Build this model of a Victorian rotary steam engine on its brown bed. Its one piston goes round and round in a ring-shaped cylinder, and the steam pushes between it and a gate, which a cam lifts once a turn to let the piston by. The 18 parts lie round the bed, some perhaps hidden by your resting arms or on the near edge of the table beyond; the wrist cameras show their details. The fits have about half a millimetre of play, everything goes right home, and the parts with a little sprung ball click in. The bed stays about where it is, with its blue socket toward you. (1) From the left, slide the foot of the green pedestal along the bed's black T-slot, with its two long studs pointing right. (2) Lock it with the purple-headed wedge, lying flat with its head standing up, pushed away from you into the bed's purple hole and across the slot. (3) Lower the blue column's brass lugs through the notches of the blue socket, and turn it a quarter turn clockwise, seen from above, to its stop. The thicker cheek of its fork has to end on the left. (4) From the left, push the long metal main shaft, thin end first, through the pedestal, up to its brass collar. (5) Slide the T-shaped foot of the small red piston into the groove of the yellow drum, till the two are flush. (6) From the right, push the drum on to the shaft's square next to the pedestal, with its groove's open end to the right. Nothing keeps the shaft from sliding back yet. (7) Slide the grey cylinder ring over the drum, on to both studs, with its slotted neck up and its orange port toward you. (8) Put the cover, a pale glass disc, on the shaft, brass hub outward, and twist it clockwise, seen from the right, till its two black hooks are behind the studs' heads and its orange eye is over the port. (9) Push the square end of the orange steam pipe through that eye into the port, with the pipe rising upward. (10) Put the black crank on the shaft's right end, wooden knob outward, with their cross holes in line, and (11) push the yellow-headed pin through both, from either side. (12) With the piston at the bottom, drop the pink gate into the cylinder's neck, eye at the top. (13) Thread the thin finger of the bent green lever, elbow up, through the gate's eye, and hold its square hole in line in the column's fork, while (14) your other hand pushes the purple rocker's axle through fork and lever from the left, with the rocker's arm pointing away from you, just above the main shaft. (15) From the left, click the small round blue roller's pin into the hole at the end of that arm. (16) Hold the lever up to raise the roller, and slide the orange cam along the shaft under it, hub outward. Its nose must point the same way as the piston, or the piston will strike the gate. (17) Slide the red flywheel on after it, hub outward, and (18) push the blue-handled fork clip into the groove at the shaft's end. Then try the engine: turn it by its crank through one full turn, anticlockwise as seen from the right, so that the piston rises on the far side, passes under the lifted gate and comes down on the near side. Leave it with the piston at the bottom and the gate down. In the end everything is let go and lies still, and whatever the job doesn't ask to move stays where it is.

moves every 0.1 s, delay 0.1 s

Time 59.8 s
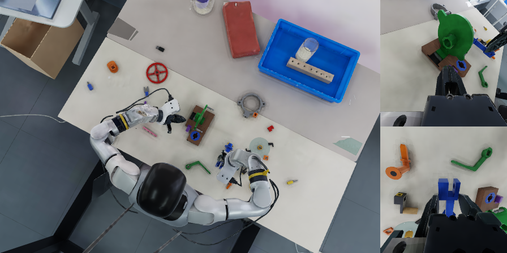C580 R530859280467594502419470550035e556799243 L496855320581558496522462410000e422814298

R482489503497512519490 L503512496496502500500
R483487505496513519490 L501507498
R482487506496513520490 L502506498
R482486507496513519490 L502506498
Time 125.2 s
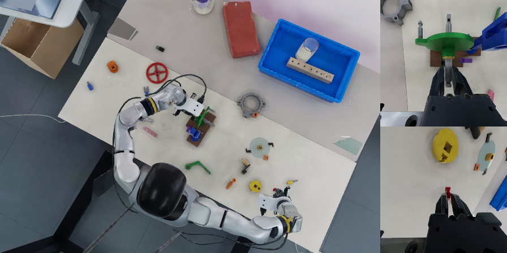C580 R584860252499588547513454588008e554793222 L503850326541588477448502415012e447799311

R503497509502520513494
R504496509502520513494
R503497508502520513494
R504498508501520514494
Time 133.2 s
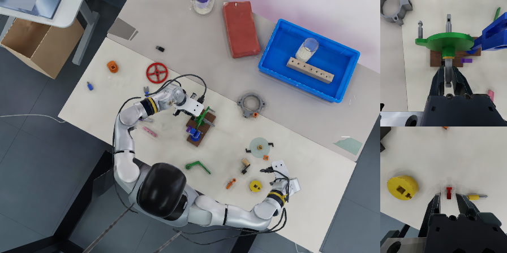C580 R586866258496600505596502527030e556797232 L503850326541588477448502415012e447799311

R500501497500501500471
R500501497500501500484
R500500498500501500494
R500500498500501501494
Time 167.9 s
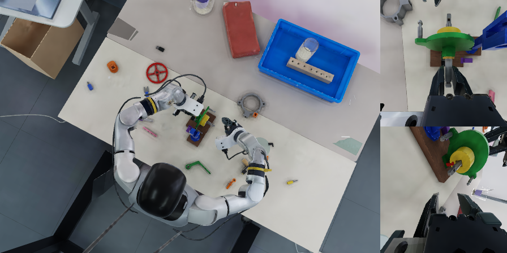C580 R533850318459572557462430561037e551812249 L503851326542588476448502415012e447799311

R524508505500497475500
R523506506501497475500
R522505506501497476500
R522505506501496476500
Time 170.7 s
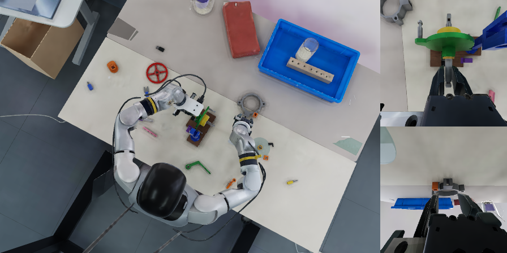C580 R555857325528577558410500544037e549809257 L503851326542588476448502415012e447799311

hold
hold
R500505504500498501500
R501510507499496502500
R504514508498496502500
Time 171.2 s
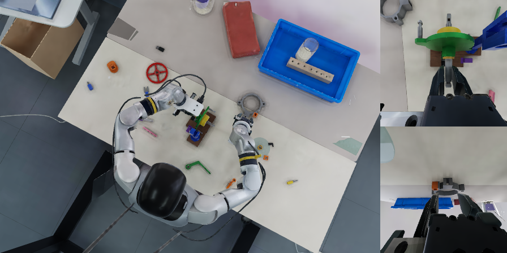C580 R555858327527576559410499543037e548809258 L503851326542588476448502415012e447799311

R505515505498498501500
R505513503
R503508501499499500500
R503506501
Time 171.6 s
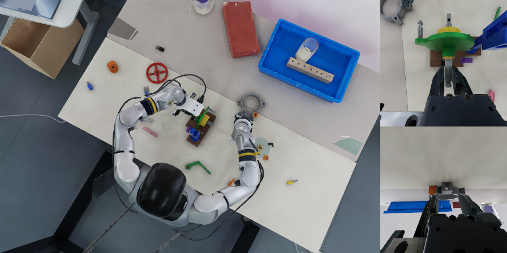C580 R556862328524578558409498541037e546810261 L503851326542588476448502415012e447799311

R503507502
R503509502
R503509502
R503506501
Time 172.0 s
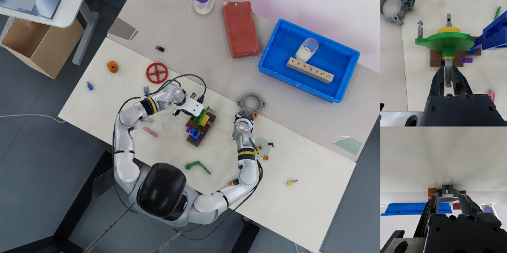C580 R557864329524578558408498540037e545811262 L503851326542588476448502415012e447799311

R502503501
hold
R501501500500500499464
R501501499499500499464
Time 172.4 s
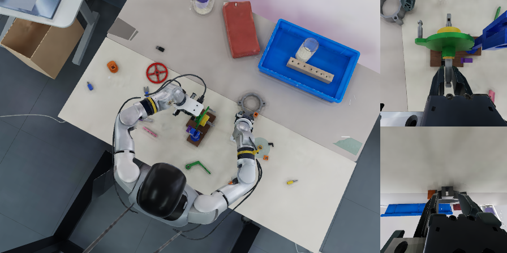C580 R557865330524578558409498541023e545811263 L503851326542588476448502415012e447799311

R500501499499500500478
R500501499499500500479
R500501499500500500479
R500501499500500500479
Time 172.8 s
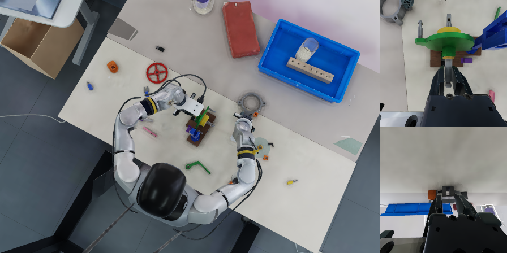C580 R557865330524578558408498540022e545810262 L503851326542588476448502415012e447799311

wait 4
R501483496499503504490
R501465493497505507490
R501461490496509513490
R496468491497511517490
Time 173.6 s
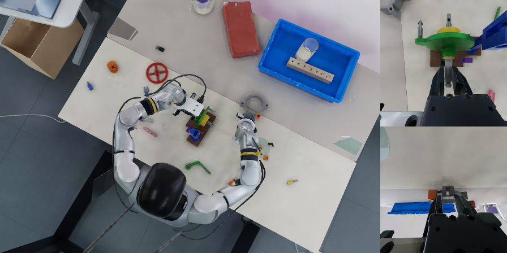C580 R559859327524580555411496545022e547808261 L503851326542588476448502415012e447799311

R495478488496513519490
R496480488496514520490
R496480490496514520490
R495481491496514520490
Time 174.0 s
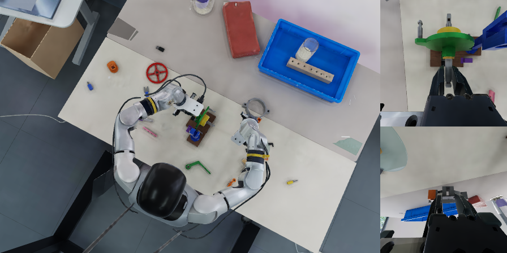C580 R558851322514588545423481560022e549804260 L503851326542588476448502415012e447799311

R494483492496514520490
R493483492497514520490
R492484492497515519490
R491483493497515519490
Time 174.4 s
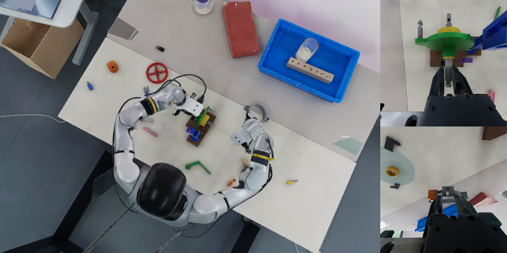C580 R557847318503592538439471574022e550802259 L503851326542588476448502415012e447799311

R490486493496515520490
R490487493496514521490
R490488493496515521490
R489488493496515520490
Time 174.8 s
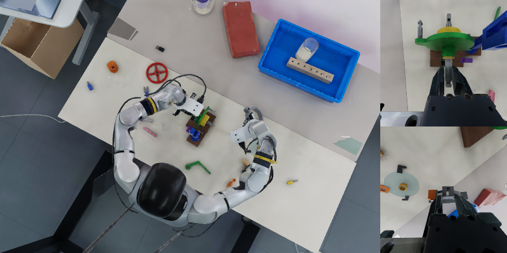C580 R555844316491594533457466584022e550802258 L503851326542588476448502415012e447799311

R488488494496515520490
R486487495497514520490
R485488496497514520490
R485488496497514520490
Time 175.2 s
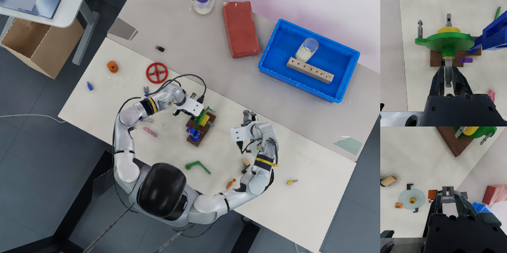C580 R551841312475592530484466593022e551803256 L503851326542588476448502415012e447799311

R483489497496514520490e505495491
R484489497496514520490e505493490
R483492497495514519490
R479493499496514520490
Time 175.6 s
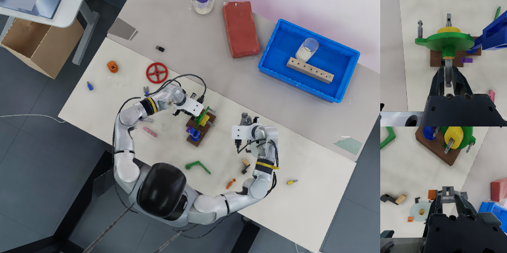C580 R546838310461587530507470595022e553803252 L503851326542588476448502415012e447799311

R481494498496515520490
R481493498496515520490
R480491500497514520490
R480492501497514519490
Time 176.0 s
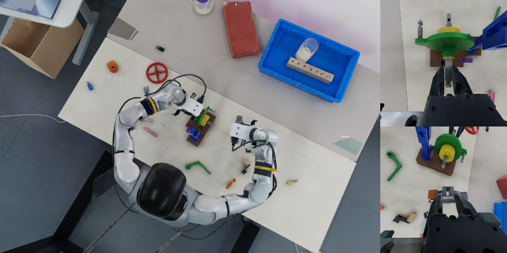C580 R540838309449580532529481594022e554804249 L503851326542588476448502415012e447799311

R478494502497515519490e502499491
R478495502497514518490e502499492
R483497501497509514490
R485498503498506510490
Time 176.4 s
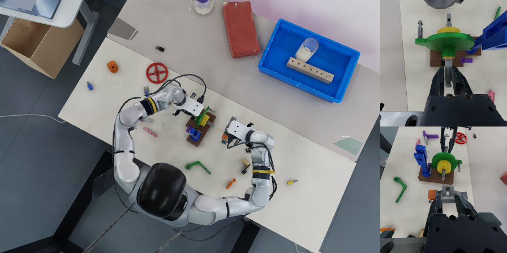C580 R533838309440571537546493589022e554804246 L503851326542588476448502415012e447799311

R488497505499505507490
R487498504500504507490
R489498504500504506490
R490496504500504506490
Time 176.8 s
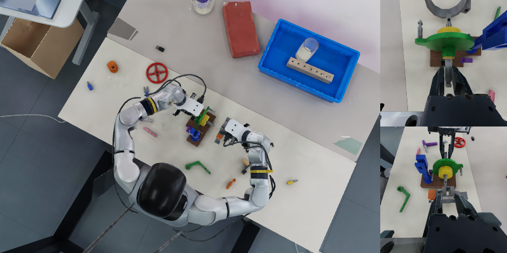C580 R530839309438568538550497586022e554805246 L503851326542588476448502415012e447799311

R490495505501503505490
R490496505501503505490
R492496504501502504490
R495495503501501503490
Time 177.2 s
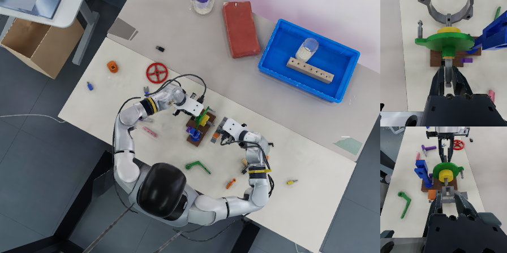C580 R527839310436566540553500584022e554806246 L503851326542588476448502415012e447799311

R498495502
R498495502
R498495502
R498495502
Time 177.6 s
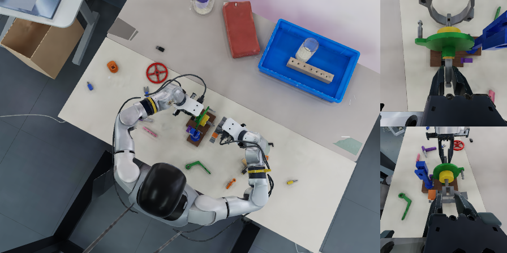C580 R527838310436565540554501584022e554806246 L503851326542588476448502415012e447799311

R499497502
R499498501
hold
hold
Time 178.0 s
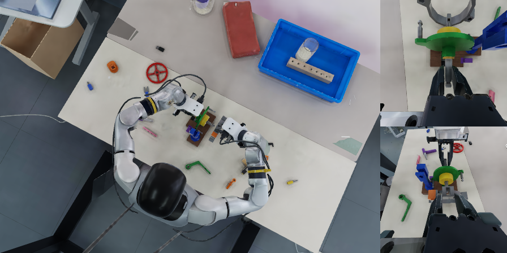C580 R526837311435564541554500584022e554806247 L503851326542588476448502415012e447799311

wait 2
R497500503
R493499506
R490499507
R491499507
R492500505
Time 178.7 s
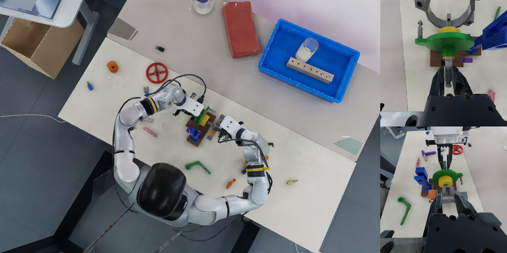C580 R524837313435564541554500584022e553806248 L503851326542588476448502415012e447799311

R492500505
R492500505
R492500505
R494500504
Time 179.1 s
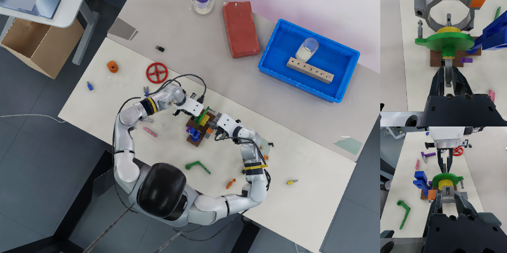C580 R521837315435564541554501584022e553807250 L503851326542588476448502415012e447799311

R497500502
hold
hold
hold
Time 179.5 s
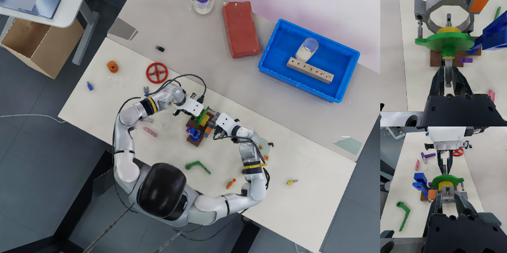C580 R521837315435564541554501584022e552807251 L503851326542588476448502415012e447799311

R497499501500500498490
R495499502
R494500503500499498490
R494500503
R495500503
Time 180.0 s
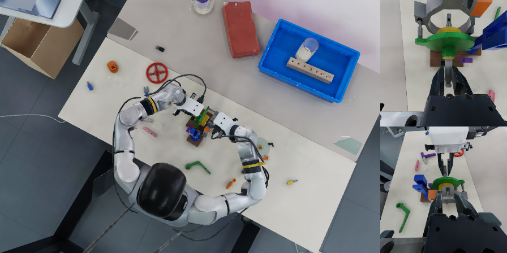C580 R519837316436565541554500584022e552807252 L503851326542588476448502415012e447799311

R496500503
R497500503
R498500502
hold
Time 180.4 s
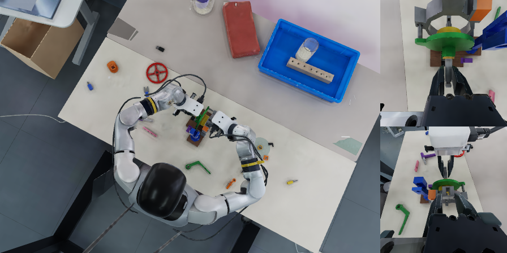C580 R518837317436565541554500584022e552807253 L503851326542588476448502415012e447799311

hold
hold
R498500502
R495500504
R495500504
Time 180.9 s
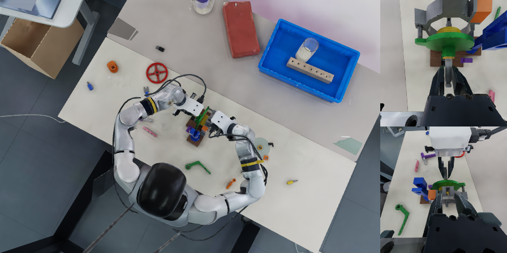C580 R517837317436565541553500585022e551807254 L503851326542588476448502415012e447799311

R495500504
R495500505
R494500505
R495500505
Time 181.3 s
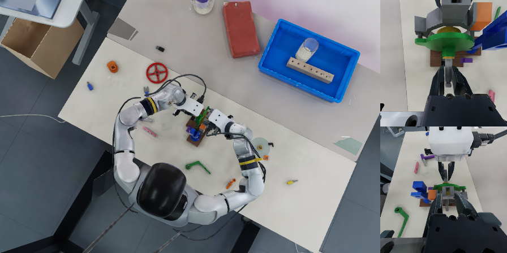C580 R515837318436565541553500585022e551807255 L503851326542588476448502415012e447799311

R495500504
R496500503
R498499503
R497498502501500501490
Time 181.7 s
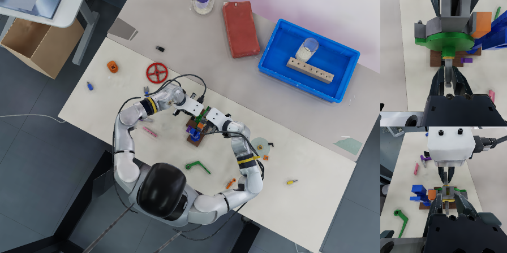C580 R513837319436565541554500584022e550807257 L503851326542588476448502415012e447799311

R494496502502499502490
R494496502502498502490
R495496502
R495496501
R495496501
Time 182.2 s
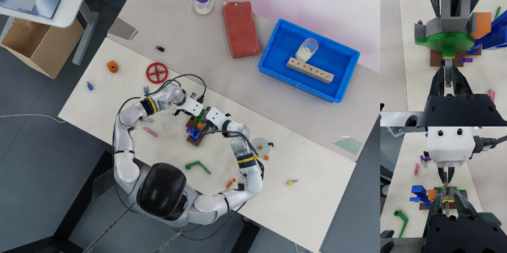C580 R513837320436565540553500585022e550807257 L503851326542588476448502415012e447799311

R495496501
R495496501
R495496501
R496497501
R497497501
R497497501
R499499500
R501501500
R500500500501499501514
R500500500501500500512
R501501500500500500510
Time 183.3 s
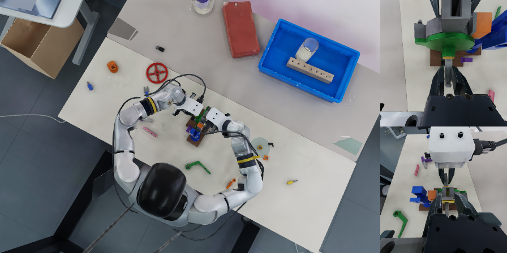C580 R511836320433562541551498586032e550808257 L503851326542588476448502415012e447799311

R505504499
R506504499498502499500
R506504499498502499500
R512499494498501498500
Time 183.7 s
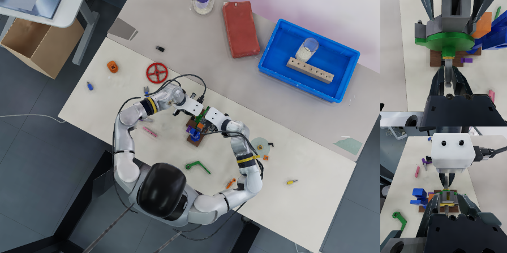C580 R512836320434563541551498586033e550807256 L503851326542588476448502415012e447799311

R517494491498500497500
R520489488499499496500
R517486488500498497500
R517493488502493493509
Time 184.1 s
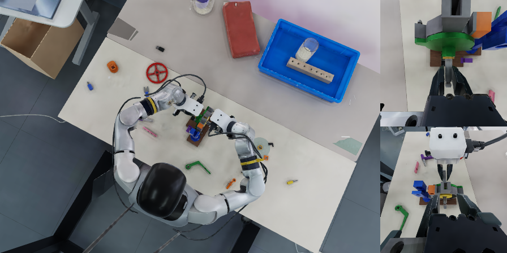C580 R519834317437566541552497585033e552805254 L503851326542588476448502415012e447799311

R517500489505488489509
R518507490506484484505
R521511490506484483500
R521512490506484482500
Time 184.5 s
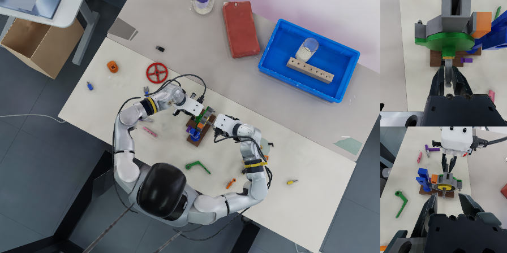C580 R523833314439571536539487591041e553803252 L503851326542588476448502415012e447799311

R521512490506484482500
R521512489506485482500
R521512489506485483500
R522512489505484483500
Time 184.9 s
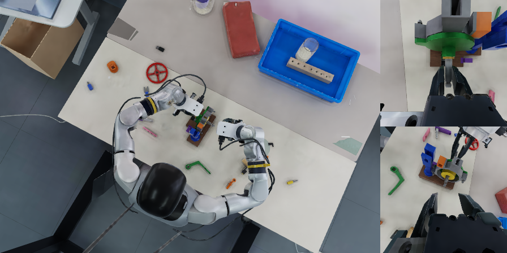C580 R530837310449581530514473595041e554802250 L503851326542588476448502415012e447799311

R521514489505484483500
R522514489505485483500
R522513488505485483500
R522513488505485483500
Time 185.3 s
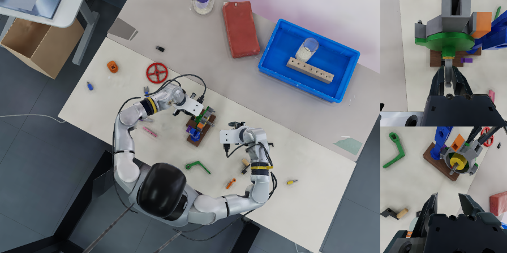C580 R537840307460588528489466593041e554801249 L503851326542588476448502415012e447799311

R522513488505485483500
R521513489505484483500
R521514489505484483500
R522514488504485483500
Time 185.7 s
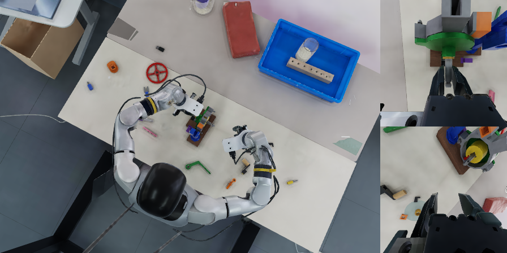C580 R543844304473592528464463586041e555800247 L503851326542588476448502415012e447799311

R522514487504485483500
R522513488504485483500
R522513487505485483500
R522512488505485483500
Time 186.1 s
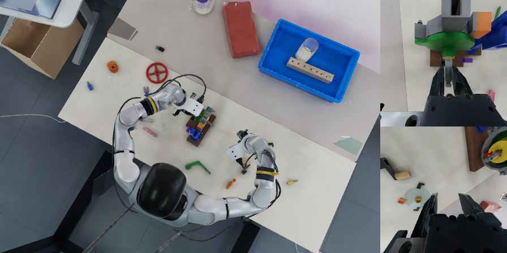C580 R549847301484594530445466576041e555800245 L503851326542588476448502415012e447799311

R522512488505485483500
R519511490505484483500
R521511488505484483500
R521511489505484483500
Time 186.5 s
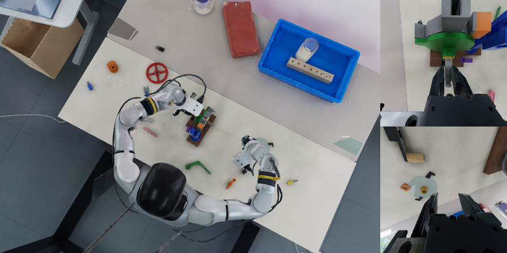C580 R557851298497593536424474560041e556799240 L503851326542588476448502415012e447799311

R521511489505484483500
R515507493503490488500
R514506493503491488500
R513506494504492490500
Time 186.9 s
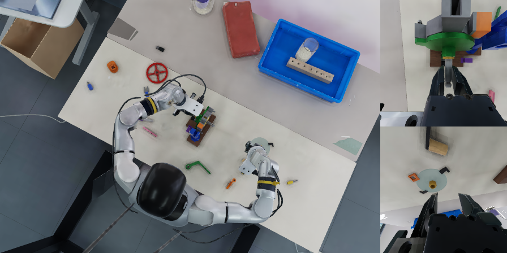C580 R561853295505591541413483546041e556799236 L503851326542588476448502415012e447799311

R515507492503491489500
R511504496502494492500
R510503496502495493500
R509505494501496494500
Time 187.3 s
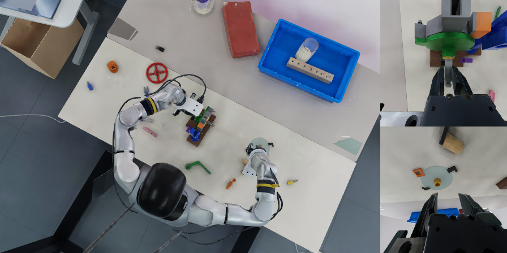C580 R564855294509588546408490537041e556798234 L503851326542588476448502415012e447799311

R511506493501495493500
R510506493501494493500
R511506492501494492500
R509505493501496494500
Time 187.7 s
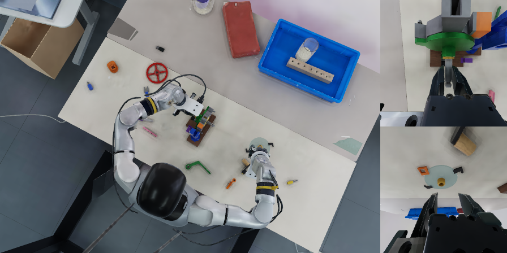C580 R566856293511587549405495531041e556798232 L503851326542588476448502415012e447799311

R506503495500498496500
R504503496
R503503495
R504503495
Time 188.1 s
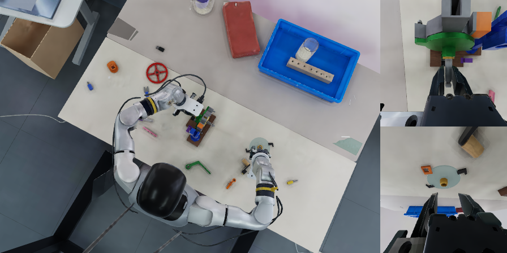C580 R567856293513586550404498528041e556798231 L503851326542588476448502415012e447799311

R503503496
R503502496
R502502497
R501501498
hold
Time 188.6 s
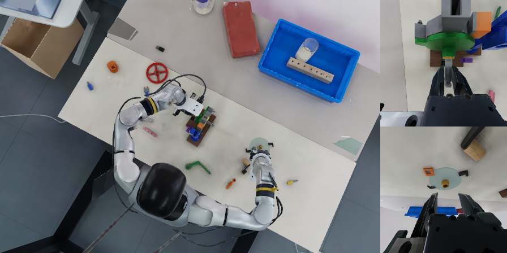C580 R568857292514586549404499528041e556798231 L503851326542588476448502415012e447799311

hold
R503506503500497501500
R505511506499493501500
R505509505499494500500
R505509503499495500500
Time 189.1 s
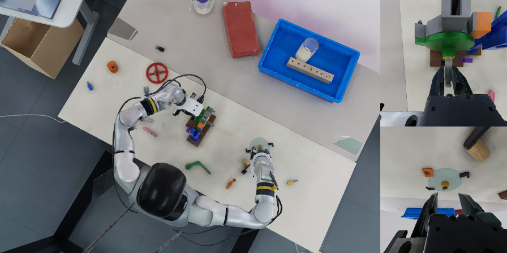C580 R569859293510586550403498523041e556800233 L503851326542588476448502415012e447799311

R504509503499496500500
R504510505500496500500
R503505504
R502504504
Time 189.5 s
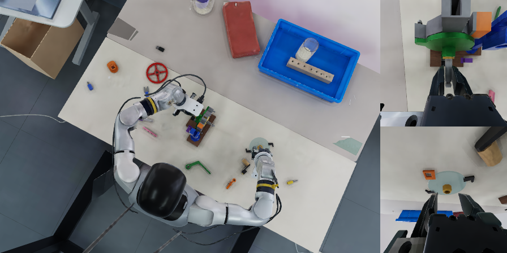C580 R570863294507587549402498519041e556802235 L503851326542588476448502415012e447799311

R501505505
R500506506
R501506505
R501505504
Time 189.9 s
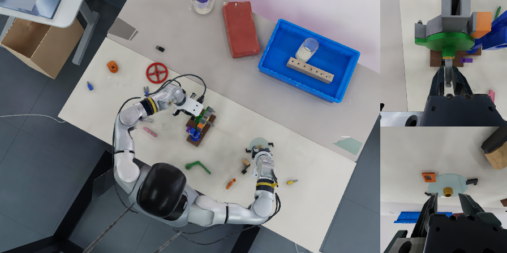C580 R570865294507587549402498519041e556803236 L503851326542588476448502415012e447799311

R501502503e500497505
R500500503e501495504
R499500501500500501460
R498501500499501501460
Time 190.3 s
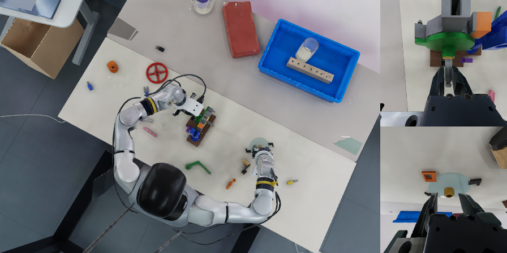C580 R570866295507587549402498518028e556802237 L503851326542588476448502415012e447799311

R500499501500501500473
R500498502500500500481
R500498502501500500481
R500499502501500500481
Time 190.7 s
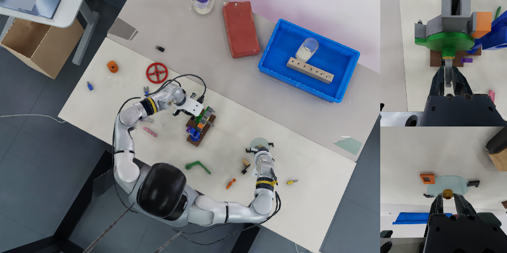C580 R570866295507587549402498518020e556802237 L503851326542588476448502415012e447799311

hold
hold
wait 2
R496483501502503504490
R492466502503505507490
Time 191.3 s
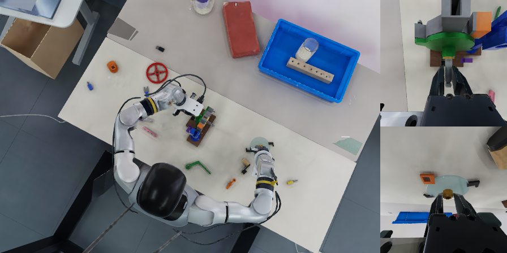C580 R570865295507586550402497519020e556801236 L503851326542588476448502415012e447799311

R486465505506509512490
R479476509508510516490
R477486509508512519490
R480488509508513518490
